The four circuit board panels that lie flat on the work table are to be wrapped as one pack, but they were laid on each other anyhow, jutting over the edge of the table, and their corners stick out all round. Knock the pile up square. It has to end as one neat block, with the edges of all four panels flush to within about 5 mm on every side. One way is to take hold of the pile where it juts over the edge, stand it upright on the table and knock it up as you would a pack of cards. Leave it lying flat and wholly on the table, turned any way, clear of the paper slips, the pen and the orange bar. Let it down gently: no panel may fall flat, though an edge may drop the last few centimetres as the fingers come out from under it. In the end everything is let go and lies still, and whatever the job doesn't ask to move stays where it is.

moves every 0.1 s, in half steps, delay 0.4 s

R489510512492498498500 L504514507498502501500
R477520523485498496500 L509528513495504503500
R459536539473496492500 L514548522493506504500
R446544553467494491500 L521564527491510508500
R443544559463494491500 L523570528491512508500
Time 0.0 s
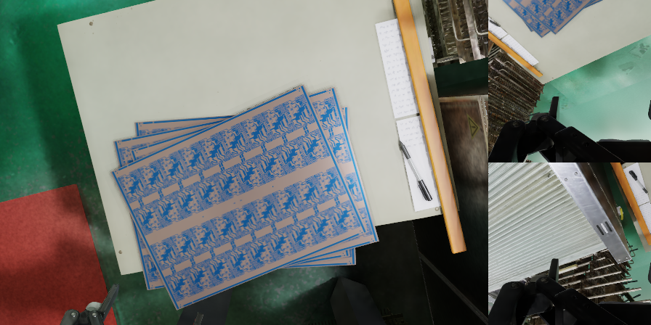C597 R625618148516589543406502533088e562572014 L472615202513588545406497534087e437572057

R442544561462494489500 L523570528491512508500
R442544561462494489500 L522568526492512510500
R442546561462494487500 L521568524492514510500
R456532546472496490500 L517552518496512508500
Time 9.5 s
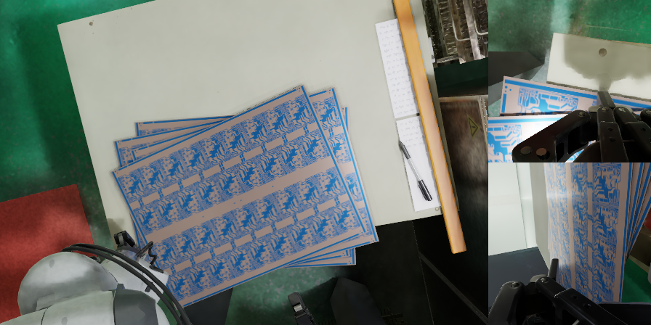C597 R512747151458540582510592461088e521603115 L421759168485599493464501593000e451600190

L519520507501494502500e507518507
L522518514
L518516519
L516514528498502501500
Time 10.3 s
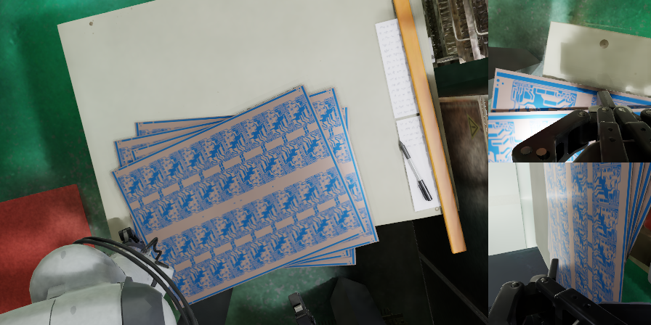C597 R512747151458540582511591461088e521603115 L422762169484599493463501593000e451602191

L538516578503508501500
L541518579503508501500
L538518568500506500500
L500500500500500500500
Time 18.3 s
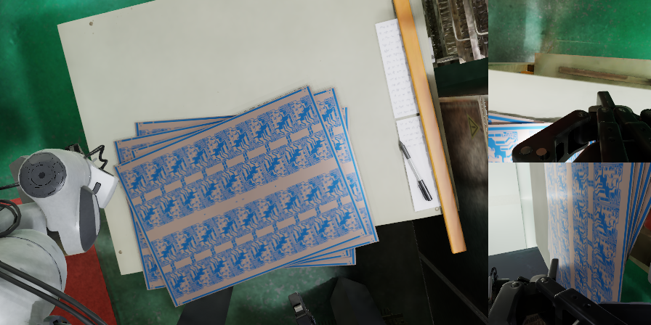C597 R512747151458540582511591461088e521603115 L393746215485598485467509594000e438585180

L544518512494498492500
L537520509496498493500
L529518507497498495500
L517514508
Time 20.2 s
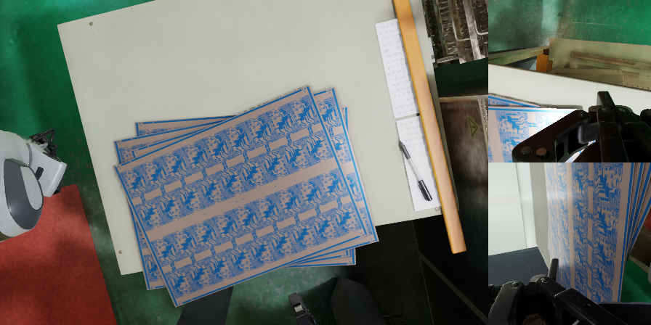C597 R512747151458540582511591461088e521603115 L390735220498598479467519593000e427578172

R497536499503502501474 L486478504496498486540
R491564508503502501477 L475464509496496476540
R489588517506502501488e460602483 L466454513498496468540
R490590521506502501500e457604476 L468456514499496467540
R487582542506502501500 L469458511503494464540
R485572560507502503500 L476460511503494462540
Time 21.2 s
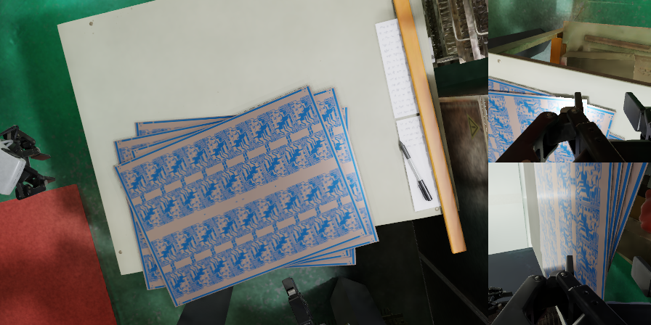C597 R509760157458536583510593465061e517616115 L384726220522594476471530591059e419579167

R489516519497500502460 L473476511514492452507
R495496503496502501460 L472478509517492453500
R504478499496502501460e475476452 L475480509518492452500
R508442512498502501463e477446448 L478482510520490455500
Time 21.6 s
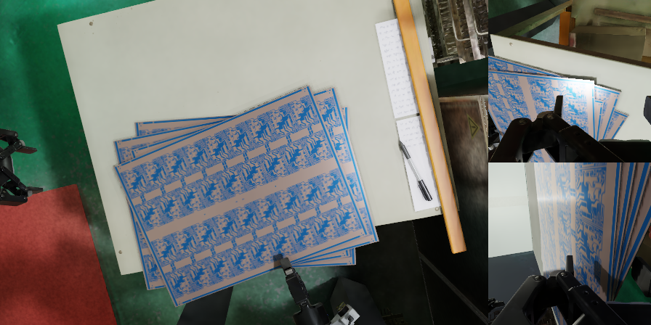C597 R507763166458535584510594466058e516620114 L384720220538590478475533591088e413580164

R508406523501502502473 L478484510520490458500
R508400526501504502476 L481490511517492467500
R509384535500506500477 L482492509516492470500
R509372542498506501478e508378458 L482492509517492472500
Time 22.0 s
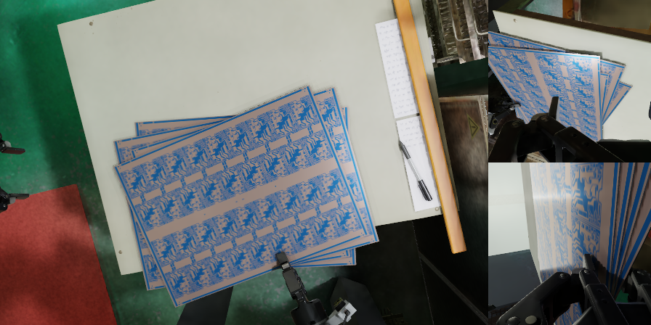C597 R507763165457537583510593464024e514619111 L381715219562578487480532593088e404586160

R509366549498506501479e514372457 L484490508517492472500
R504360553497508502480 L482490505517492472500
R499356553496512501481 L478490503519490471500
R494358552493514500482 L478490503519490471500
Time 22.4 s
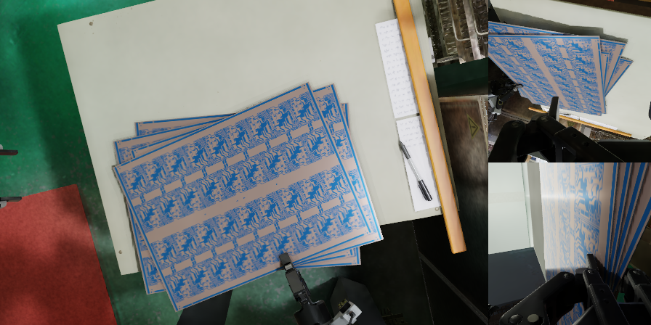C597 R509754168458537583512593464020e514611107 L381712219574568494482528594088e398591157

R491356554491522494483 L478490503521490469500
R489356555491530489484e573348461 L477488501522490468500
R490370550492530488485e568368462 L478492503518490473500
R488372551491536482490 L477490501522488471500
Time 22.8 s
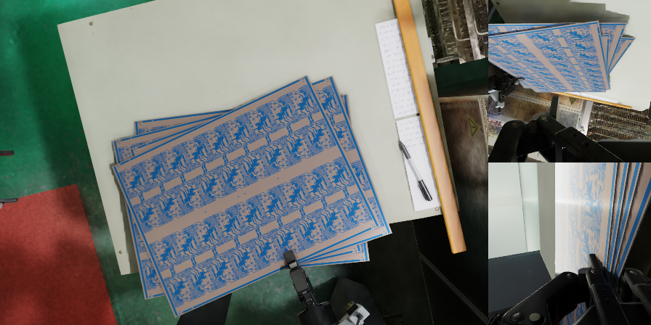C597 R510743173461540583512591461016e516599104 L381710219582558500484523596088e393596154

R487376552488540479487 L477488501525486469500
R488404539492532484488 L479492502519488475500
R484410542489530483488 L477492501521488474500
R486416543485530481490 L477488501524488472500
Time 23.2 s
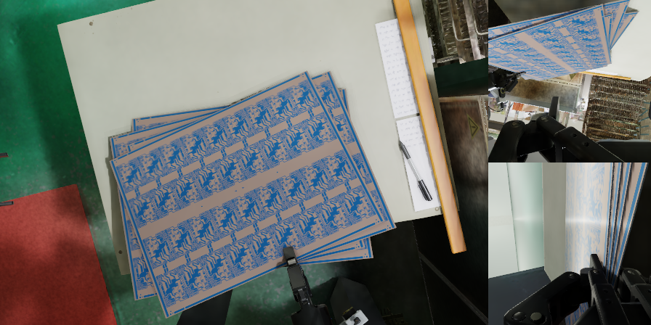C597 R509729180474547585513589455012e523584101 L380707218589545508484516597088e389602151

R483416547483530478490 L477486501524486472500
R478412550481528479490 L476490499524486474500
R472414552481522482490 L477498498517488482500
R468418553479518483490e544466504 L478502500509492489500
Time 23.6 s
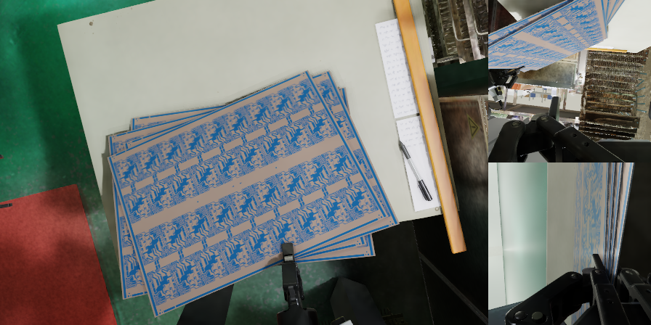C597 R509719185493552585514585449010e529575098 L380704218594530515482508598088e385609147

R462420554475512488490e543468510 L481504501504494495500
R460422555472506490490 L482502502
R457424558469502494490 L482502502
R457428558471498496490 L483502499
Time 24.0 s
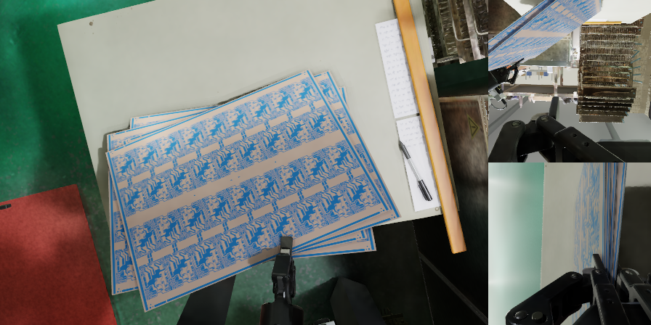C597 R508709191512559580516578440010e534570098 L379703218596518521478501598088e382614145

R456434556472496497490 L483504497
R453442556473496499490 L488504496
R450448555473496499490 L495504496
R448452556471494500490
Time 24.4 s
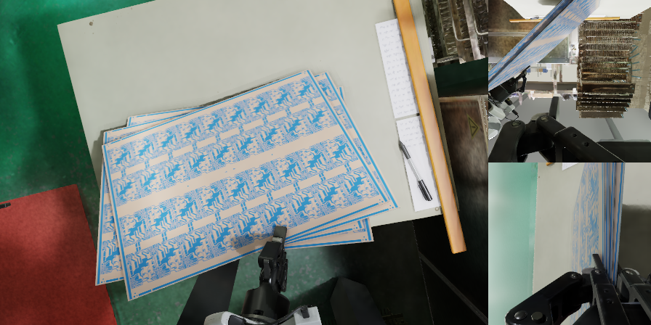C597 R505700199520568571518568429011e539567100 L378702219596517522478500597088e382616144

R446458560471494500490
R443464567470492498490
R441472573468490502490
R441480580467488505490
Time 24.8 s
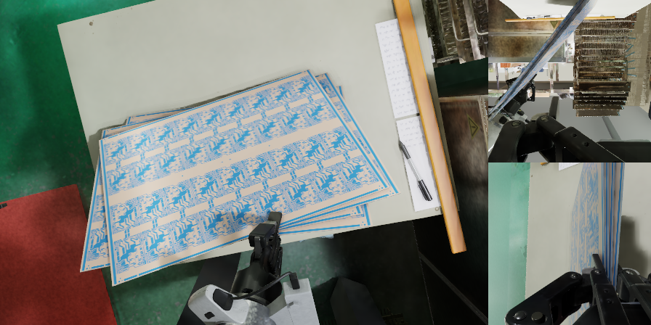C597 R502691208523577560519557420011e544566104 L377703218596516524475500597088e381617143

R438492587466486511514
R438504592464486514513
R440516593462488516513
R440516593467492515506
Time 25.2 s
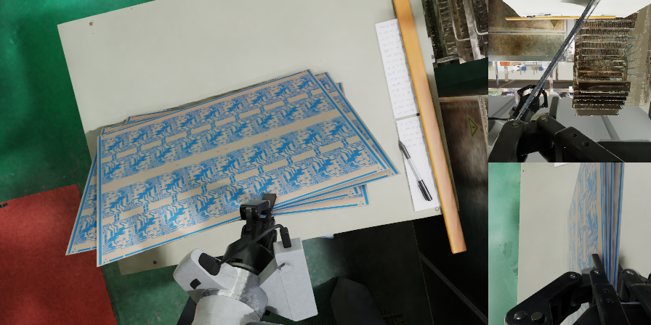C597 R500685217523584549520545413012e547567110 L377703218596516524476501597088e381617143

R436506591472494516500
R436500574481496515500
R438498563486496512500
R442496553489498509500
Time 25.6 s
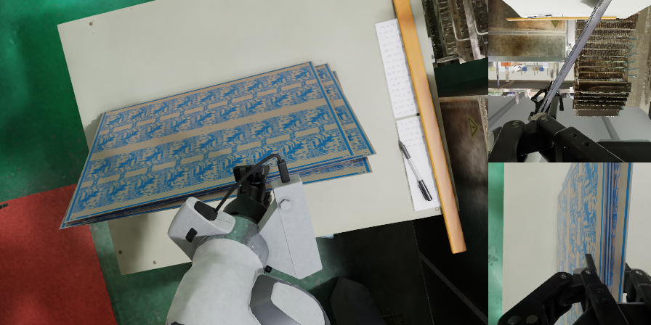C597 R498686227517593533523528407025e549573119 L377703218596516524476501597088e381617143

R445500547489500509500
R447504543491500508500
R449508539492500510500
R452508537494500509500
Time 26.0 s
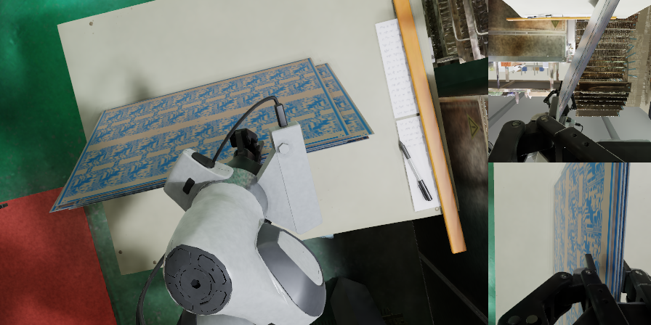C597 R495685235515596524524520405025e549581127 L377703218596516524476501597088e381617143

R453510534494500509500
R456510532493500507500
R458510528494500509500
R461510521497500509500
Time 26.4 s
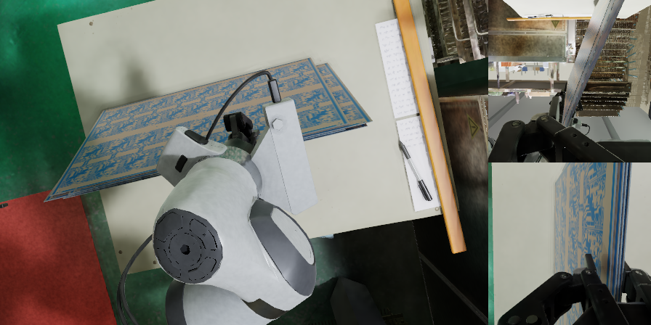C597 R494684239514597520525516404025e548587131 L377703218596516523476501597088e381617143

R462510516498500508500
R466510511498500508500
R467508508498500508500
R467508505498500508500
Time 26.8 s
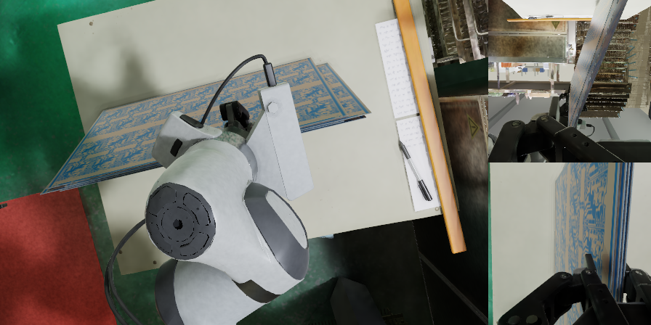C597 R492684242514598517525513404025e547592133 L377703218596517523476501597088e381617143

R470506506500500507500
R476504504
R485500503
R492498503
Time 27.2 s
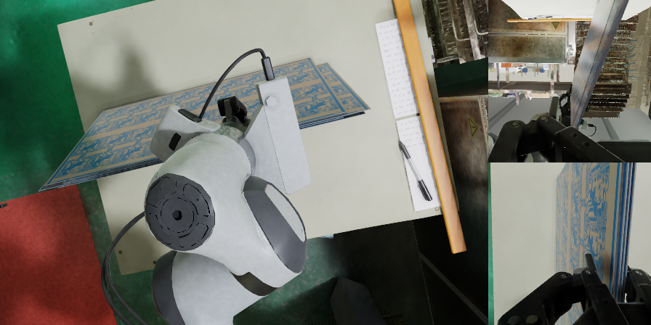C597 R491685243513598516525512404025e547595134 L377703218596517523476501597088e381617143

R498496501
R500496500
hold
hold
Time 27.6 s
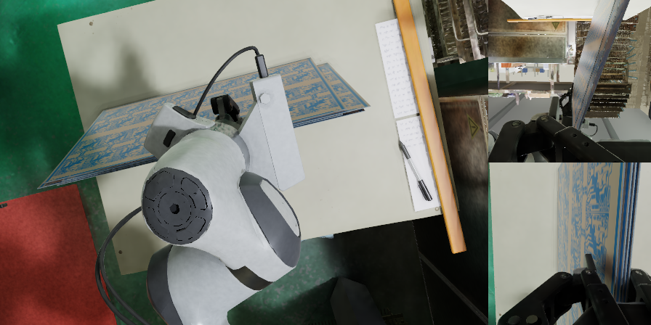C597 R488686243511598516524513404025e546597135 L377703218596517523476501597088e381617143

hold
R503496501
R503496501
R504496499
R504498499
R503498498
R505498497
R505498497
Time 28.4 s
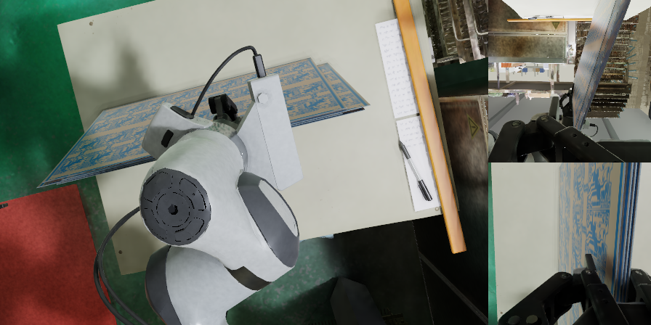C597 R488686243510598516524513404025e546597135 L377703218596517523476501597088e381617143

R499498498502502499500 L519512511508500497500
R493498497505502497500 L539524522514500496500
R489498498507502496500 L561534534519500492500
R486498497508502497500 L578540544524500489500
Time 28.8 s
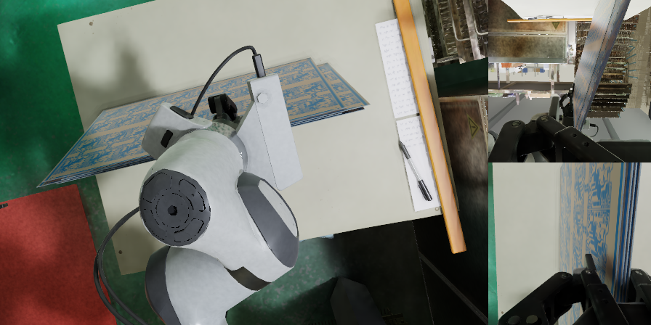C597 R488686244510598517525514404025e546597135 L377703218596517523476500597088e381617143

R487498499507502496500 L581542549523498487500
R488498501507502496500 L582542551523498487500
R492498503508502494500 L581540549523498487500
R491498504508502494500 L577534547523498487500e494552494
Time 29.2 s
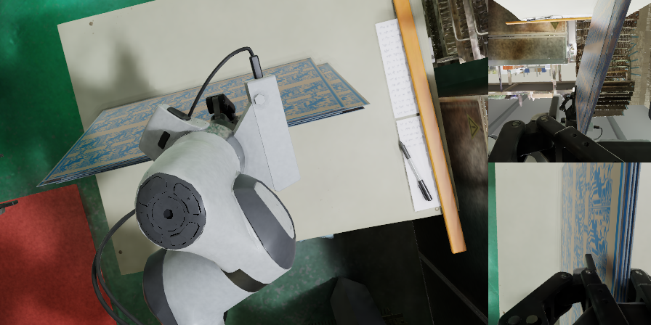C597 R486685244511598518525515404025e545597134 L384706220596515523477494597088e381617144

R491500504510502493500 L577528547521496488500e493548490
R489500505508502494500 L570522544518496491500
R489500505508502494500 L561516534515496490500
R492502506508502494500 L547512527512498492500
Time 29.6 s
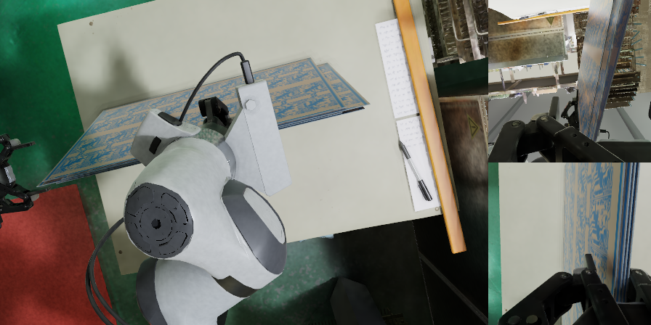C597 R484685243512597520524517405025e544597133 L397713226597508524478485596088e382621146

R494502506507502496500 L528506520510498493500e487536470
R494502506507502496500 L519502518507498496500e485534467
R493504507508500497500 L515498519507496496500
R493504507508500497500 L511496517504494495500
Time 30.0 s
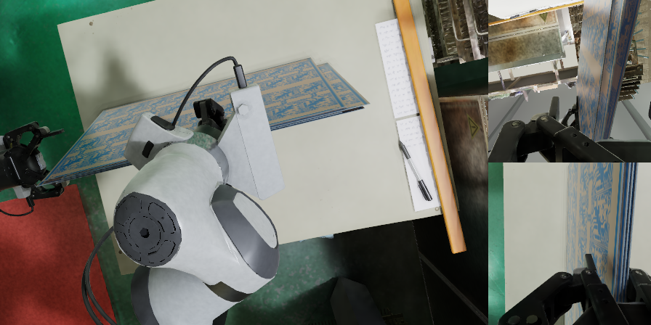C597 R483685243513596523524519405025e542597133 L409717231597503524477479595088e382625146

R492504506507500496500 L511498517501496494500
R493504504505502497500 L511498517e489530469
R493504504505502497500 L509496518e488534467
R493504504507502496500 L508494519501496494500
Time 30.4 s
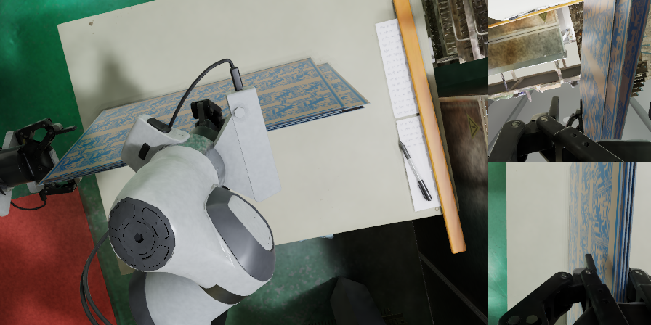C597 R482684244513596525524521405025e542597132 L413717232597502524477477594088e381626144

R496504505507500496500 L501494519501494494500
R496506505505500497500 L494496516501494494460
R496506505 L491496516499496496460
R499506506 L488494515499496496460
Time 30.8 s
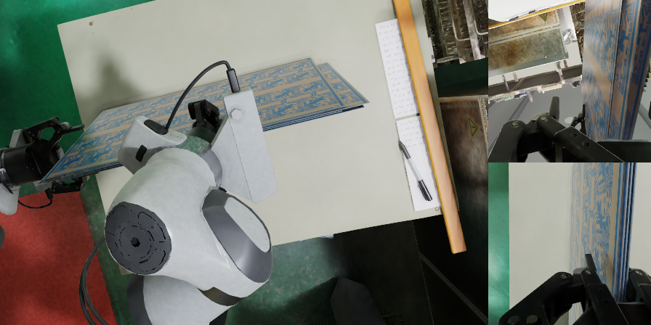C597 R481684244514596525524522405025e542597132 L416718233597502523478476594088e380627143

R499506506 L487494516499496496460
R499506506 L487494516499496496460
R498506504 L486494514499496496460
R499506503 L486496514498496497462
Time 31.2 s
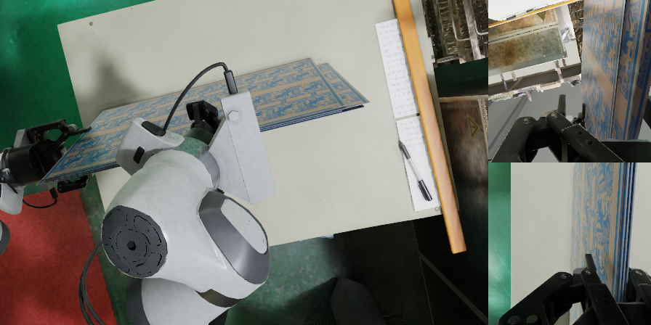C597 R481684244515595527524523406025e541597132 L418718233597501524477475594062e380628141

R499506503 L488498508498498497471
R499504503 L492502498499500498480
R501504504 L494504492499502498489
R499500506 L497508485
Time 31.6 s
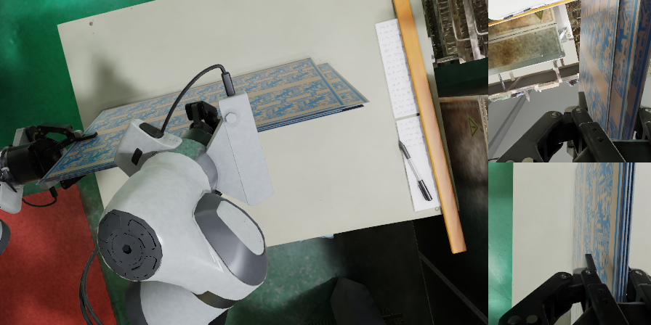C597 R481684244515595528524523406025e541597132 L417717235597501526475476594030e379629141

R502492506 L498506487
R502492506 L498506487
R502492506 L498506487
R502492506 L498506487
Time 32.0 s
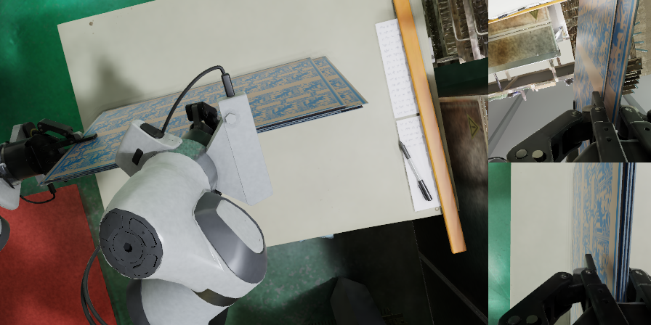C597 R481686243515595527524523406025e541598132 L416716236597500526475476594010e379630140

R502492506 L498506487
R502492506 L498506487
R502492506 L498506487
R502492506 L498506487
R502492506 L498506487
R502492506 L498506487
R502492506 L498506487
R502492506 L498506487
R502492506 L498506487
R501494504 L498506487
R502496503 L498506487
R502496503 L498506487
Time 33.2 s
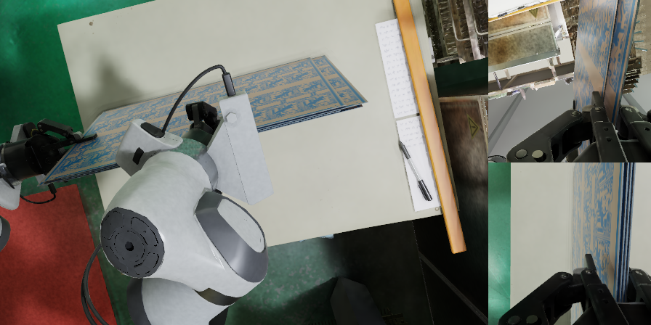C597 R481686244515595527524523406025e541598132 L416716236597499526474476594010e379631140

R501496502 L498506487
R501496502 L498506487
L498506487
L500506486
L500506486
L500506486
R503498501507500500500 L498506494507502503517
R503498501516500502500 L498506501515502504517
R502498499514502503500 L503506505515502504514
R506504487508502502500 L511504509513502506505
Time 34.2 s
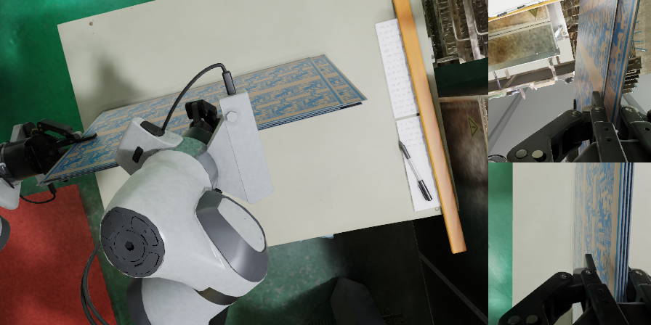C597 R481685245515595528524524406025e541598132 L416716236597499526474476594011e379631140

R508508476 L523502513509502503500e498514489
R509508474 L534502516509502503500e497514488
R508508476 L549500520507500503500
R508508476 L562500524
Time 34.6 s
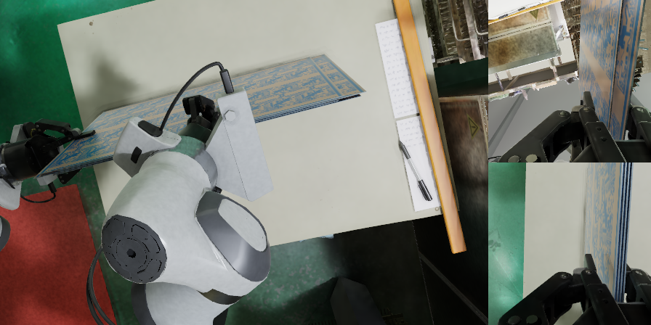C597 R480684248513593533525530408025e541598132 L416717236597499526475473593027e379632140

R509510474 L569496524
R508512473 L572494522
R508518476 L572492522e499498496
R507522478495502496500 L576492524e499500496
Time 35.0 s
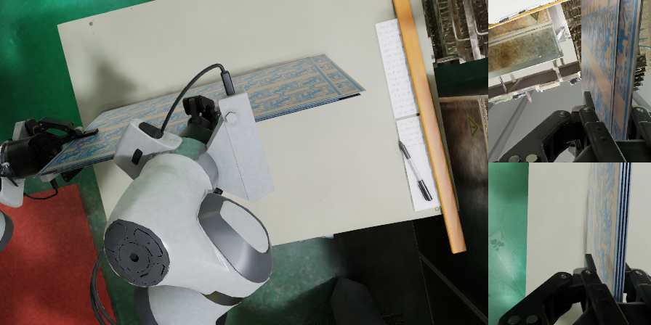C597 R480683248512593535524531408025e542596131 L419718237597499525476471592027e379634139

R504524485 L581488528
R503522491 L584488533
R502520496 L585488534
R502516499 L583488534
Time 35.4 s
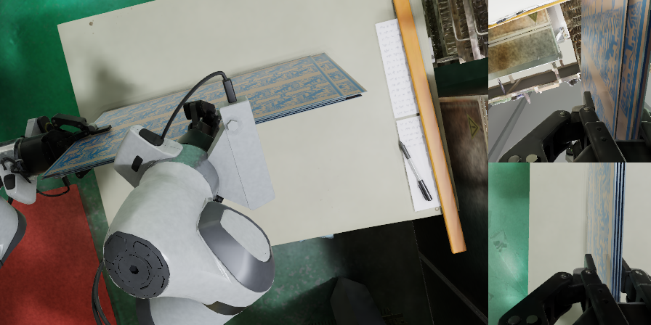C597 R480682246513593535523532408025e542593130 L425718239597500525476471593027e379634138

R501510502 L574488532
R495506503 L565488529e503504512
R493504504 L557488527e505504511
R493502504 L544488523
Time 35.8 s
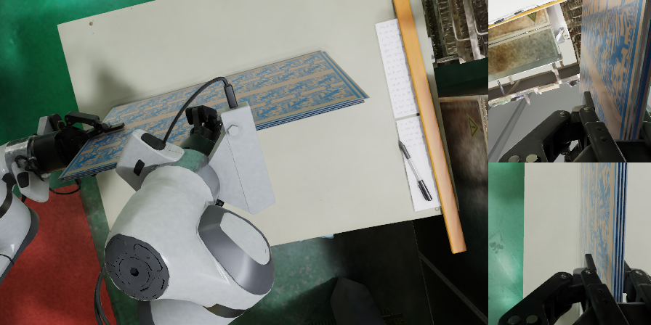C597 R481684244514593534523530408025e542593130 L431718240597500526475470592027e379635137

R492502506 L538488520
R492500506 L532488519
R493500504 L526488517
R492502503 L520490516
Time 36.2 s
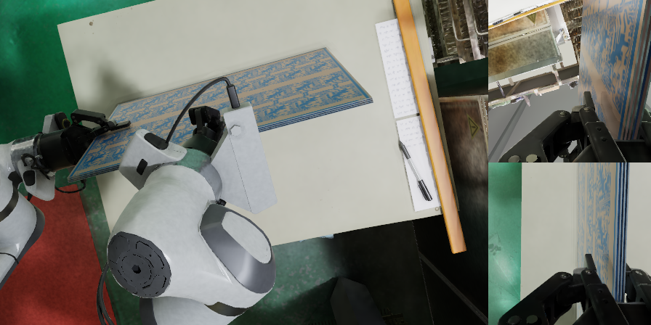C597 R482685244515593534523530407025e542593130 L433718241597500526476470592027e379635137

R494502502 L516490513
R496502501 L516490513
L516488513
L516488513
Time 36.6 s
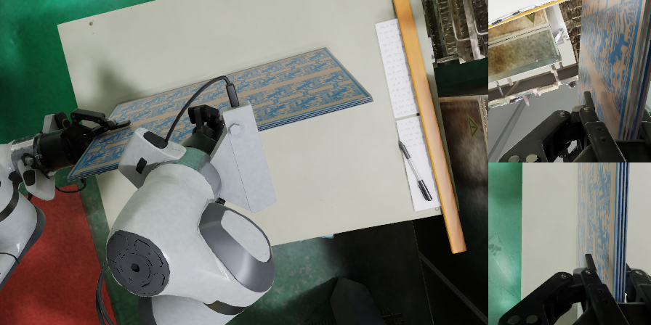C597 R481685244515593534523530407025e541594130 L433718241597500526475470592027e378635136

L516488513
L516488513
L516488513
L516488513
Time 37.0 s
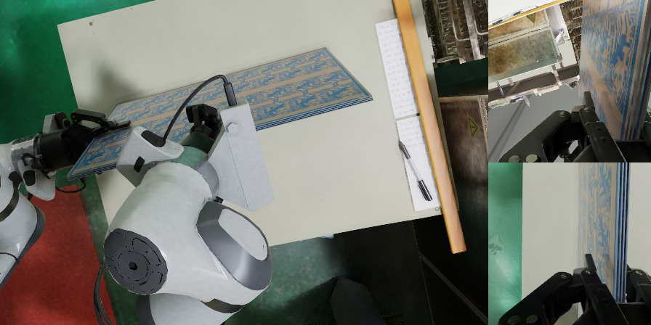C597 R481685245515593534523530407025e541594130 L433718241597500526476470592027e378635136

L516488513
L516488513
L516488513
L515490512
L514492510
L513492508
L513494508
L513494508
L512494507
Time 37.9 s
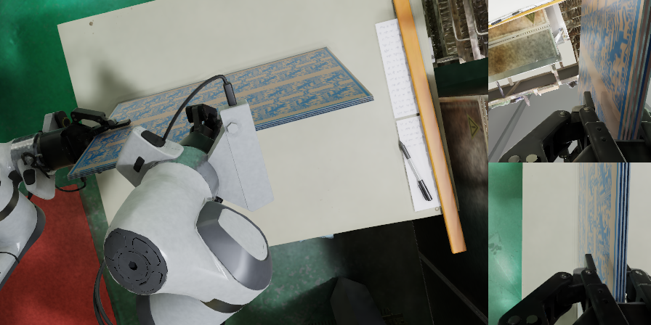C597 R481685245514593534523530407025e541594130 L434717242597500526475470592027e379636136

L512496507
L512496507
L512496507
L512496507
L511498505
L511498505
L511498505
L511498505
L511498505
L511498505
R499498506497498499500 L504496509
R498498511 L494496513496502498500
R494498521493498500491 L493494522493500497500
R493498529492500498491 L492494527492500498500
R491498533490500499490 L490494528492500498500
R490500536492502498500 L492496527493500497500
R492504527492502498500 L493498522495500496473
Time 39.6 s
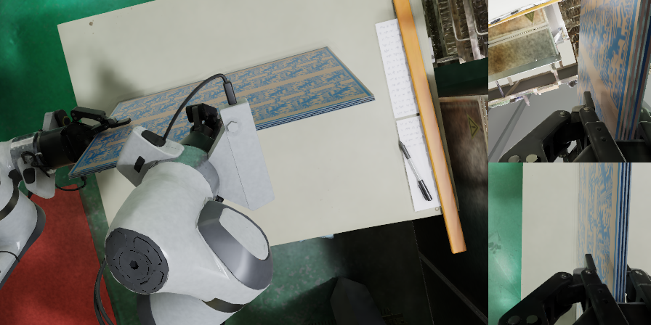C597 R481685245514593533524529408023e541596131 L434717242597500526475471592027e379636137

R493506519 L494498516498500497473
R494508513 L493500512498500497476
R496510508 L494500509498500497486
R496510505 L496502505498500497491
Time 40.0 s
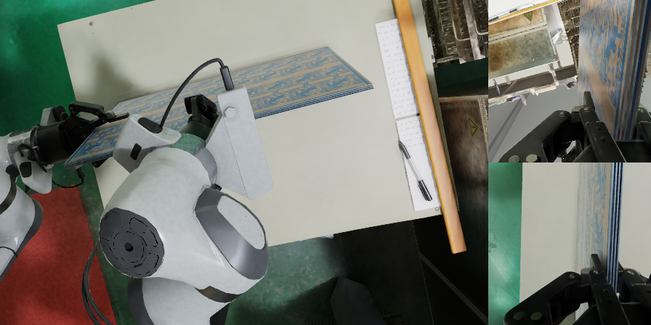C597 R480684248515594530525526407013e541600133 L433716245597501526476474593024e379636138

R497510502 L495502503499500498491
R497506502 L496502505499500498491
R495498503 L494502506
R495488503 L496502508
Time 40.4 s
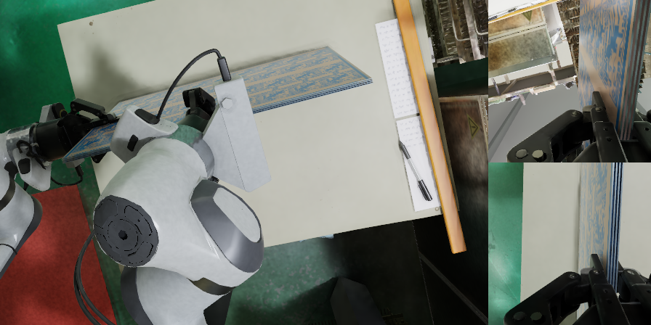C597 R480685249515594529525525406013e540605134 L433716246597501525476474593010e379636139

R497486502 L494502506
R497488502 L494502506
R498492501503500501487 L495502503
R500496500503500501487 L495502503
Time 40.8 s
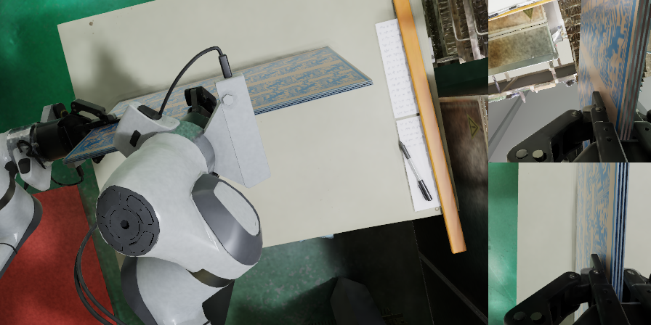C597 R480686250515595528524524406013e540608135 L433716246597499525476475594010e380636140

R500498500502500499490 L496504501
R500498500502500499490 L496504501
R500498500502500499490 L496504501
L496504501
